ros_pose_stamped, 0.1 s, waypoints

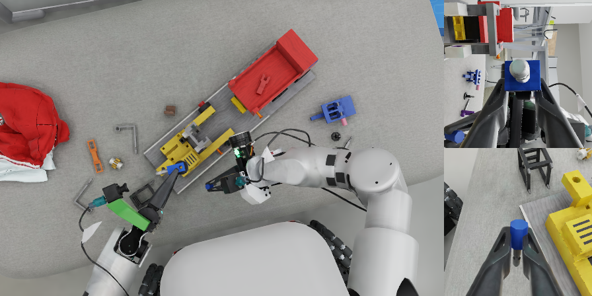R 217 18 96, -5 86 -50, 99 11 8, 9. L 251 86 154, 72 -69 -1, -1 -2 100, 19. Camera 204 9 1023, 9 -3 -100, -22 -97 1
right_pose: {position: {x: 0.2168, y: 0.0185, z: 0.0957}, orientation: {x: -0.564, y: -0.658, z: -0.358, w: 0.348}}
right_gripper: {position: 0.0089}
left_pose: {position: {x: 0.2514, y: 0.0860, z: 0.1539}, orientation: {x: 0.656, y: 0.270, z: 0.284, w: 0.645}}
left_gripper: {position: 0.0189}

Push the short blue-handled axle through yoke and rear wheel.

right_pose: {position: {x: 0.2518, y: -0.0057, z: 0.1510}, orientation: {x: -0.570, y: -0.498, z: -0.505, w: 0.414}}
right_gripper: {position: 0.0000}
left_pose: {position: {x: 0.2514, y: 0.0857, z: 0.1543}, orientation: {x: 0.656, y: 0.270, z: 0.287, w: 0.644}}
left_gripper: {position: 0.0000}
